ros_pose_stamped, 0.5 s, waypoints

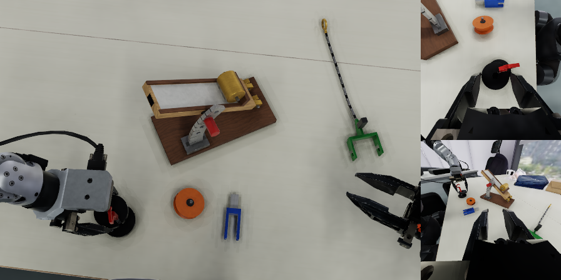R 229 -194 112, 39 91 -17, 92 -39 0, 24. L 176 139 34, 3 -57 -82, -100 -4 0, 49. Camera 59 -22 681, 35 4 -94, 12 -99 0
right_pose: {position: {x: 0.2294, y: -0.1936, z: 0.1117}, orientation: {x: -0.639, y: -0.422, z: -0.536, w: 0.355}}
right_gripper: {position: 0.0245}
left_pose: {position: {x: 0.1763, y: 0.1387, z: 0.0340}, orientation: {x: 0.689, y: -0.661, z: 0.216, w: 0.205}}
left_gripper: {position: 0.0487}

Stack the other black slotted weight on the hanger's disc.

right_pose: {position: {x: 0.2295, y: -0.1936, z: 0.1117}, orientation: {x: -0.639, y: -0.422, z: -0.536, w: 0.356}}
right_gripper: {position: 0.0253}
left_pose: {position: {x: 0.1667, y: 0.1277, z: 0.0339}, orientation: {x: 0.689, y: -0.662, z: 0.216, w: 0.202}}
left_gripper: {position: 0.0380}
